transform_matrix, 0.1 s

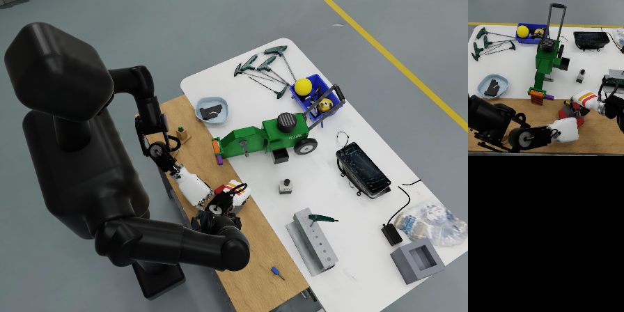R 335 -86 55, -19 47 -86, 92 38 1, 23, tips -40 128 184, -44 174 203, -47 126 145, -65 132 133, -87 137 128. L 237 -54 28, 1 -15 -99, 13 -98 15, 10, tips 36 114 196, 39 160 207, 41 119 149, 61 124 139, 84 127 136. Camera 92 -569 1270, 24 44 -86, 87 -49 0
right matrix: -0.333 0.924 -0.188 0.335 0.795 0.382 0.471 -0.086 0.507 0.007 -0.862 0.055; gripper: 0.023; thumb: -0.040 0.128 0.184; index: -0.044 0.174 0.203; middle: -0.047 0.126 0.145; ring: -0.065 0.132 0.133; little: -0.087 0.137 0.128
left matrix: 0.992 0.127 0.008 0.237 0.127 -0.980 -0.152 -0.054 -0.011 0.152 -0.988 0.028; gripper: 0.010; thumb: 0.036 0.114 0.196; index: 0.039 0.160 0.207; middle: 0.041 0.119 0.149; ring: 0.061 0.124 0.139; little: 0.084 0.127 0.136

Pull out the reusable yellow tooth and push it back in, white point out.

right gripper: 0.000
left matrix: 0.989 0.136 -0.052 0.245 0.123 -0.971 -0.206 -0.040 -0.078 0.198 -0.977 0.052; gripper: 0.000
